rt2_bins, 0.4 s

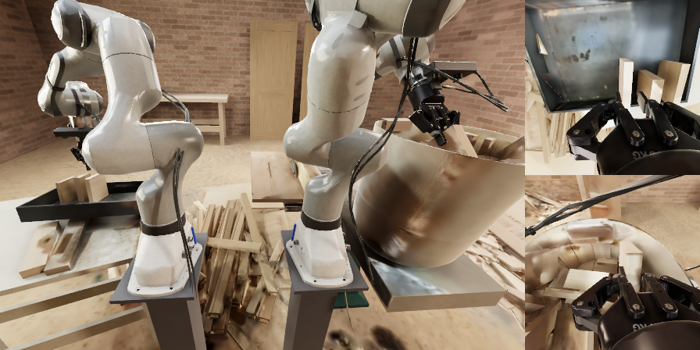R -9 -521 364, -76 -5 -64, -5 100 -1, 24. L 414 653 99, -19 -1 -98, -3 100 -1, 34. Camera -531 2 533, 89 -8 -45, -8 -100 3

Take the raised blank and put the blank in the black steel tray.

0 153 133 203 127 125 117 255 126 77 166 113 110 97 123
